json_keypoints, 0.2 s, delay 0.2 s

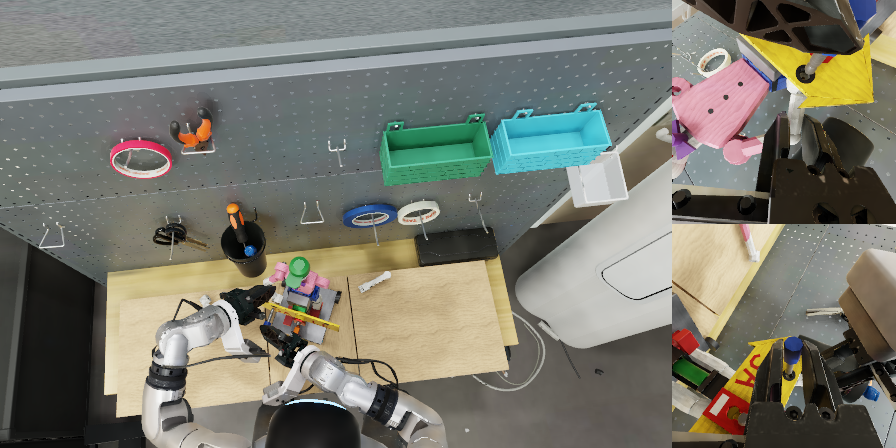R 235 135 220, 49 78 -39, 7 42 91, 14. L 313 137 246, 62 -56 -55, 19 79 -58, 13. Camera 75 -10 1257, 36 2 -93, 8 -100 1
{"right": {"points": [176.3, 41.3, 266.7, 234.2, 127.4, 204.0, 236.5, 141.7, 235.1]}, "left": {"points": [239.2, 203.8, 312.4, 316.3, 149.6, 236.2, 309.9, 123.4, 255.6]}}

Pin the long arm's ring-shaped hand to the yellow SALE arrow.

{"right": {"points": [185.6, 37.4, 265.8, 245.1, 127.6, 212.5, 246.4, 135.4, 230.9]}, "left": {"points": [239.2, 203.8, 312.4, 315.0, 144.3, 240.1, 311.1, 128.5, 251.8]}}
